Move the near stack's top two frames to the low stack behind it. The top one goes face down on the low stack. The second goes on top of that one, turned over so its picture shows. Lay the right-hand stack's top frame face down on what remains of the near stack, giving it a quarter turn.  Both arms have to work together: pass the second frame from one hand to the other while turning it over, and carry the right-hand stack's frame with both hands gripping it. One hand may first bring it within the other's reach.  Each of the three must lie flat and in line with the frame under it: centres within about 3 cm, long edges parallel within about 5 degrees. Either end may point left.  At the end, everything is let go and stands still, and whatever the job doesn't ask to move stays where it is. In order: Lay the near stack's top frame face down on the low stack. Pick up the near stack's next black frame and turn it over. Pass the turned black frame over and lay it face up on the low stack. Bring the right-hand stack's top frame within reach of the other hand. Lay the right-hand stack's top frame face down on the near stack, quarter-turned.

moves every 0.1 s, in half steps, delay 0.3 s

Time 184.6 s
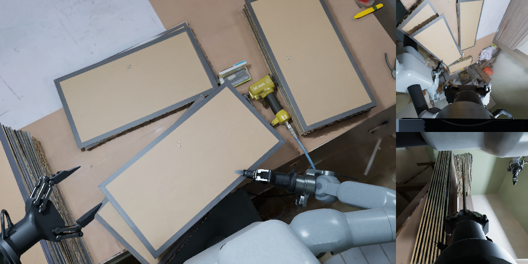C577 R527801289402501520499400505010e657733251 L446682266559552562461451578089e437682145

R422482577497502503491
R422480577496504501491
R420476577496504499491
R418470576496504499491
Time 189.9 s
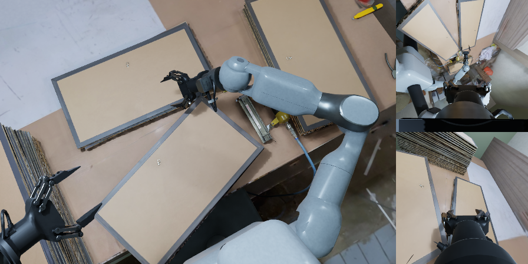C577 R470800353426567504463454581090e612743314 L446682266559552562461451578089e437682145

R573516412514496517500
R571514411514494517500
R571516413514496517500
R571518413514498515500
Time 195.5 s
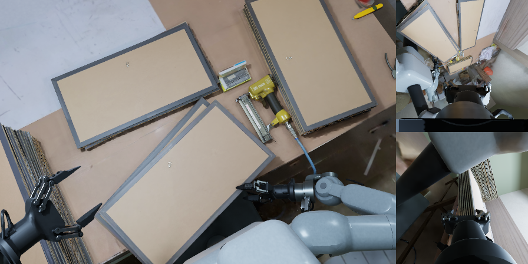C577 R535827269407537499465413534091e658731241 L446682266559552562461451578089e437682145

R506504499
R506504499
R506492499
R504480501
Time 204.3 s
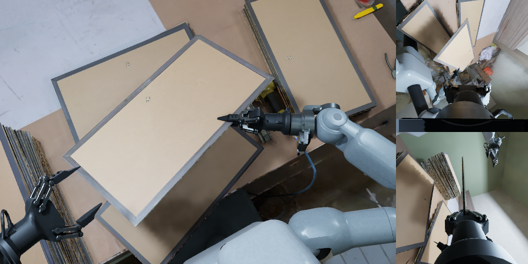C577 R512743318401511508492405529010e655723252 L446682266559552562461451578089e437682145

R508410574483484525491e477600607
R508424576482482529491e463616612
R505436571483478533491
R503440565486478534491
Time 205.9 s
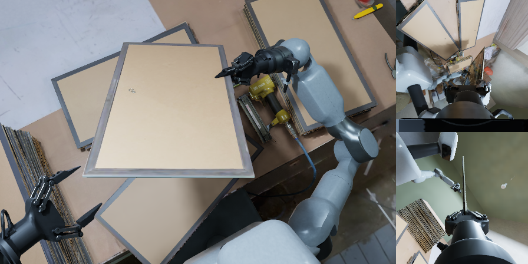C577 R510719334423455454505425565010e621782300 L446682266559552562461451578089e437682145

R486536458491484504491e464564478
R500498490494496508491
R508480506498502507491
R507484504
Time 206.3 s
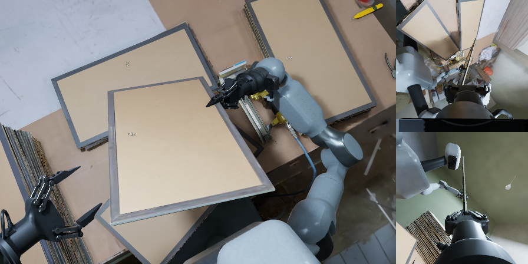C577 R504732319434449444493431572010e615794297 L446682266559552562461451578089e437682145

R505486503
R505486503
R505486503
R505486503
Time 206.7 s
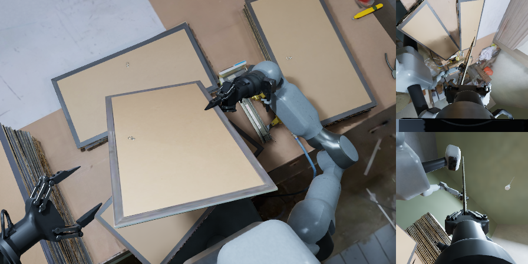C577 R504732319436447444493432573010e613797296 L446682266559552562461451578089e437682145

R505486503
R505488503
R504492501
R502496500
R502496500
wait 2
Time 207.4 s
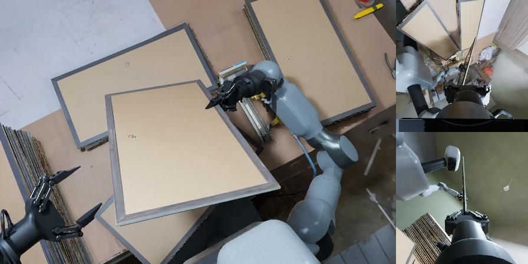C577 R505731319436446445494432573010e613797296 L446682266559552562461451578089e437682145

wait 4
R485490496500498500491 L511512512508508508460
R471480493502494501491 L520526522517516519460
R462476487504492501491e439522519 L527536526519520520471
R460476487504492501491e432524519 L527534526519518520490
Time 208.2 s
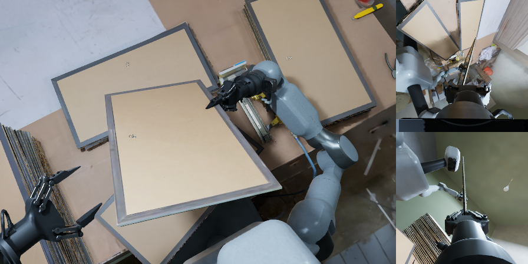C577 R504730319436446445495432573010e612797297 L446682267559551562462449577084e437682145

R464472488503492505491 L527534526519518520500
R464472488505492503491 L529534526519520520500e469518508
R475488492 L518522514511512510500e472518505
R491498496e484506502 L509506502
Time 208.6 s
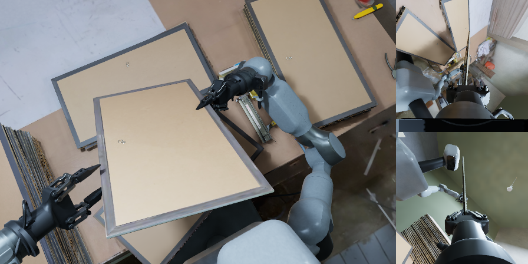C577 R497725317440447441492430571010e602799300 L451689273559551563483432571050e433684146

R496504501e493508496
R498504500
R498504500
R498504499
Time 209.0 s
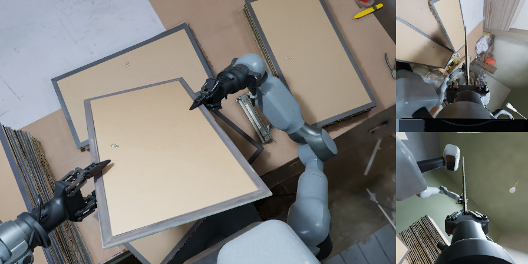C577 R494723316441448438490429570010e597799303 L453692275560551562490428569050e430685147

R498504499
R498504500
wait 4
L502500501500500500460
L502500501500500500460
L502502501500500500462
L500502502500500500480e482514500
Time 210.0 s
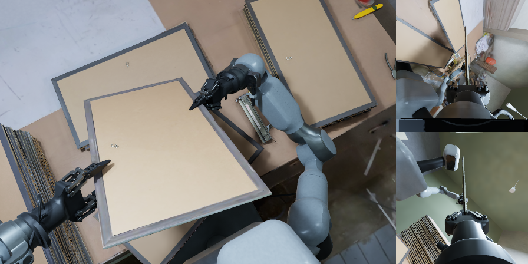C577 R494723316441448438490429570010e597800302 L453692275560550562490428569039e430686147

L500504500499500502490e482514500
L502502500498500500490
L502502500498500500490
hold
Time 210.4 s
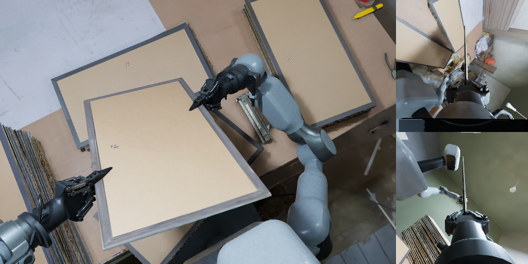C577 R494724316441448438490429569010e597800302 L453692275560550562490428568010e428687147

hold
R506510501487496491491 L503514505489496490490
R515522503477492481491 L505526513478492479490
R519530504473492476491 L506534517473490476490
R521530501475490473491 L506534517472490476490
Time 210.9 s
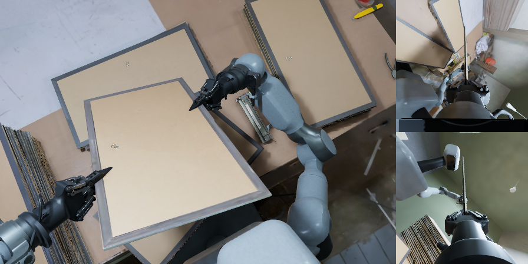C577 R494724316441448438489430570010e598800302 L453692275560551562488429569010e428687147

R519530502475490473490 L506536517472492476490
R519532502475490475490 L506538515472492476490
R516534500473490476490 L505540513472490476490
R516534500473490476491e562466483 L505542513472490476491
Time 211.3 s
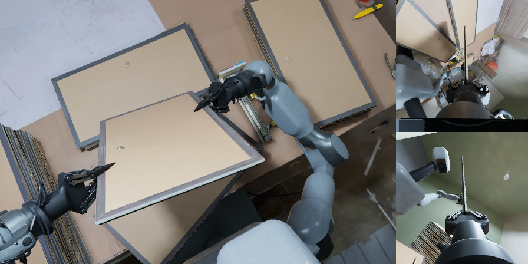C577 R498729317436447445471450581011e609798298 L454698279565550557470448580010e427685152

R516534500473490476491e560462483 L505542513472490476490
R516534500473490474491 L505542513472490478490
R515534501473490476491 L505542513472492478490
R513536503473490476490 L505542513470492478490e481504525
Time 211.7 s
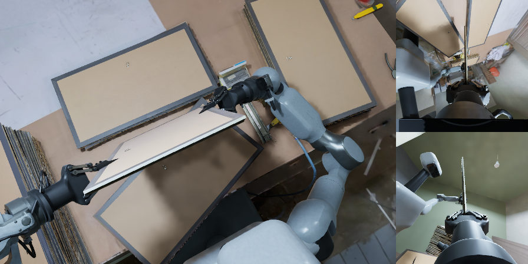C577 R501735317432448449459470586011e618794294 L455704282569549553457468585010e427683156

R515536503473490476490 L505542513470490478490e481506525
R517534502473490476490 L509540512472492478490
R515534503472490476491 L507542513470492478490
R515536501472490476491 L507542513470492478490
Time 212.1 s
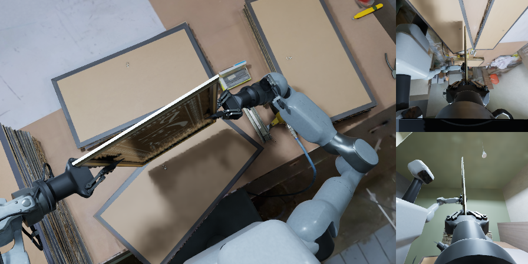C577 R503741318427450454449495586011e627789291 L455712285573548549447494585010e425682161

R515534501472492478491 L507540513470492478490
R515534501472492478491 L507540513470492478490e480508529
R515534501472490478490 L507540513470492478490e476512528
R515532503472490478490 L510538514470494478490
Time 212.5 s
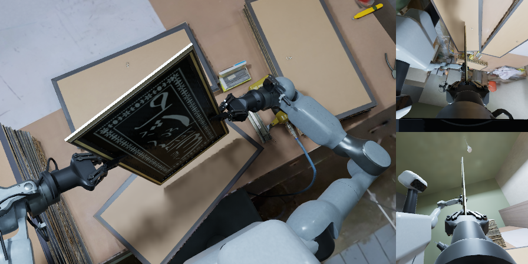C577 R506747319422453458444521580011e633783288 L455719288577545545442520579010e422682167

R517530502470492478490 L510536514470494478491
R516530500470492478491 L510536514469494481490
R516532498470492478491 L509536512469494481490
R516530498472492478491 L509536512468496479491e488506542
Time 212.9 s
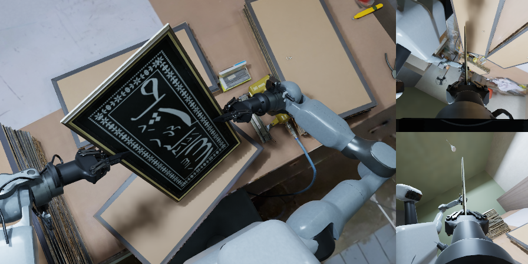C577 R509753320418457462444546569011e638776286 L456727291581542541442545568010e419683173

R518530498472492476491 L510538514468496479491e487508546
R518528498470494478491 L510534516471496480491
R518528498470494478491 L510534514471496480491
R517528496470494478491 L510536514468496479490
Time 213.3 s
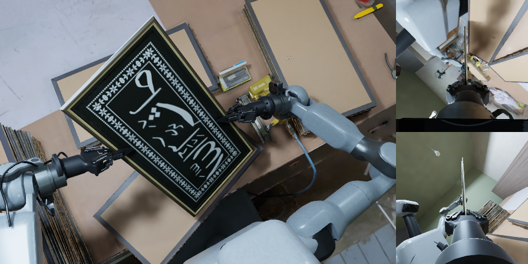C577 R512759320413462468450571550010e643767284 L456736295586538535449570550010e418683183

R511520495484496485491 L508520508481498488490
R505510495497498495491 L507504502
R502506493 L506498499
R501506494 L504498499
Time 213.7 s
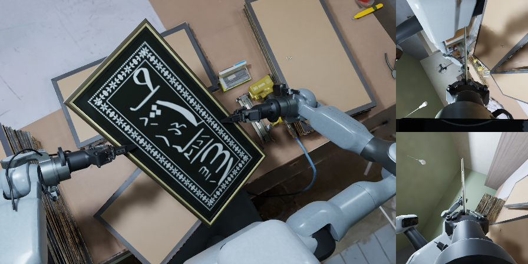C577 R515763321410467472458584534010e646759282 L457742298589533532457584533010e417684191

R501506494 L504498499
R501506494 L504498499
R501506494 L504498499
R501506494 L504498499
R501506494 L504498499
R501506496 L504498499
R501506496 L504498499
R501506494 L504498499
R501506494 L504498499
R503506495501498498540 L504498499
R505508497501498498540 L504498499
R543514508516506500540 L504492501
R577526520535514500540 L500490502
R592542529540518494530 L500492502
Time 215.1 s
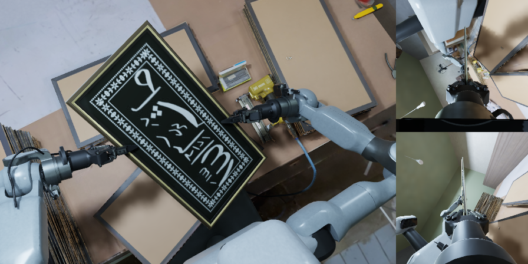C577 R515764321410468471459585535037e647755282 L458743297589535530456583533010e417684192

R593542529538518495518 L500492502
R548554511538512480506 L467522492502492500491
R502562493537510464500 L434554481500484500491
R495556481539508464500 L414576484496474499491e483516473
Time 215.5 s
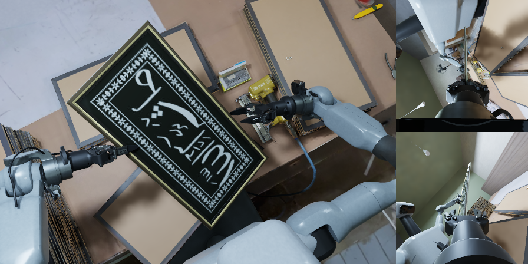C577 R531768326407474475464570562078e648742280 L458743297589535531456584533010e416685191

R508558475540504461500e498418467 L420574495495470497491e490510484
R528562479540504461500e496418460 L435562512492466494491
R539552482541506467500 L446554525489464490490
R553554483541506465500 L468542537491466488491
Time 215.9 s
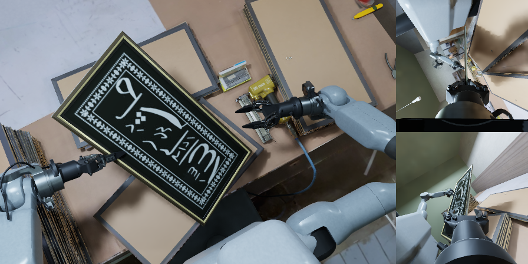C577 R531783325402507480487556582080e647725276 L443756295583536544451584524010e413687188

R562554483541506465500 L479540542490468486490e513486536
R571546489541506467500 L492532545490468484490e522480546
R577540487541506467500 L497534548486468487490
R584532490541508465500e477428421 L504532549488470484490
